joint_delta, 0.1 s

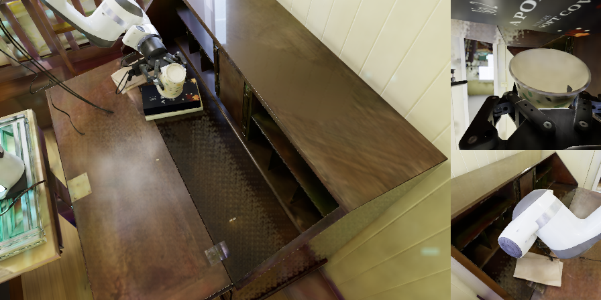R joints 33 38 -11 -105 -65 93 142, 586 -17 128, 10 -98 -20, 99 11 -4, 75. Camera 435 -695 778, 24 50 -84, 90 -43 0

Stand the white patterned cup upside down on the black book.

R501518500502498515542499
